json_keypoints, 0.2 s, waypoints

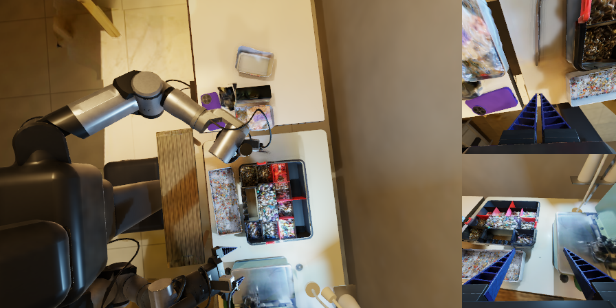R 438 -231 162, 80 10 -59, 11 -99 -1, 103. L 440 186 69, 1 -1 -100, -16 -99 1, 9. Camera 446 110 1039, 0 5 -100, 99 -10 0
{"right": {"points": [342.2, -242.8, 232.7, 431.0, -169.7, 162.3, 445.0, -292.3, 160.8]}, "left": {"points": [439.0, 187.3, 189.4, 437.7, 171.8, 69.5, 442.3, 200.9, 69.3]}}

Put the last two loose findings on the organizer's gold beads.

{"left": {"points": [446.7, 167.3, 208.9, 453.1, 147.3, 90.0, 457.3, 173.9, 88.8]}}
